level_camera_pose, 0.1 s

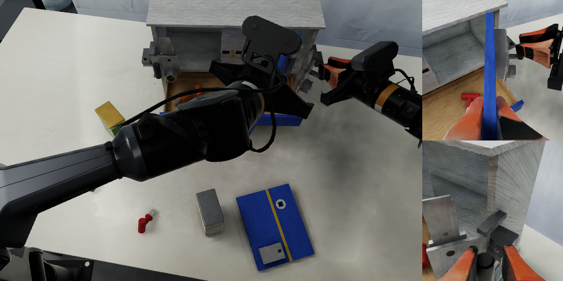R 250 505 448, -52 31 80, 84 -1 55, 24. L 106 413 341, 43 56 71, 85 1 -53, 8. Camera 704, 1 88 47, 100 -1 0
R562626362448531580584499555024 L526603335543556571585501447008

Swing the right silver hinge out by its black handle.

R562626362448531579583499555023 L526603335543556571585501447000
